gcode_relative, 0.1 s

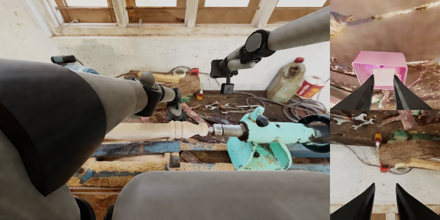R 592 -180 329, 65 5 -76, -8 100 0, 34. L 531 -10 35, 15 0 -99, 14 99 2, 31. Base. Camera 64 59 637, 70 0 -72, 0 -100 0

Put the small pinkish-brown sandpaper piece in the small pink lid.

T1 G91 G1 X0.0 Y-0.3 Z0.0 A0.0 B0.0 C0.0 S35.5
T2 G91 G1 X-0.8 Y0.3 Z-4.2 A0.0 B0.1 C0.2 S24.1
